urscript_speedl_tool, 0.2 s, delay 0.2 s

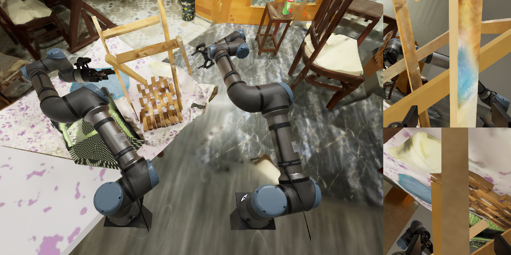R 7 840 1000, -87 43 -22, 43 49 -76, 88. L -441 766 818, 98 -15 -15, -20 -39 -90, 88. Camera 1008, -1 85 53, 100 1 0

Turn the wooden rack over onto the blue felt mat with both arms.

speedl(in_tool([-0.011, 0.002, 0.029, 0.00, 0.00, 0.00]), a=5) # right
rq_move(0) # right
speedl(in_tool([0.003, 0.015, 0.029, 0.00, 0.00, 0.00]), a=5) # left
rq_move(0) # left
